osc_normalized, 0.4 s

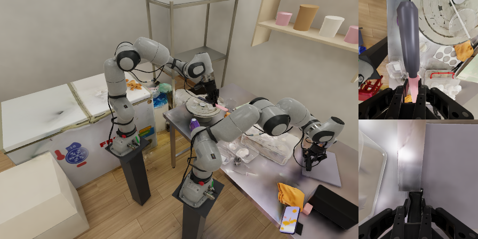R 519 -812 45, -1 0 -100, 20 -98 0, 34. L 412 -157 290, -2 -41 -91, 100 -9 2, 25. Camera -587 -560 1066, 62 43 -66, 58 -82 0

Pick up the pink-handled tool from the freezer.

[-0.011, 0.004, 0.007, 0.003, 0.005, 0.001, 1.00, -0.001, 0.003, 0.002, 0.000, 0.000, 0.000, 1.00]
